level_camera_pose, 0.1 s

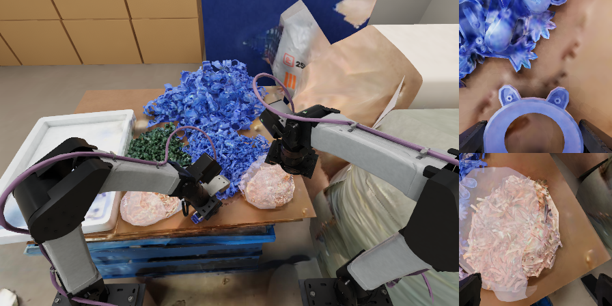R 173 519 416, 18 91 37, 90 0 -44, 74. L -69 674 370, 23 95 23, 70 0 -71, 56. Camera 726, 0 75 67, 100 0 0
R543630354518591537590500456074 L483668343523595523570500429056

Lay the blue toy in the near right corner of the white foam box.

R543630354518591537590500456075 L482662343523595523571500430052
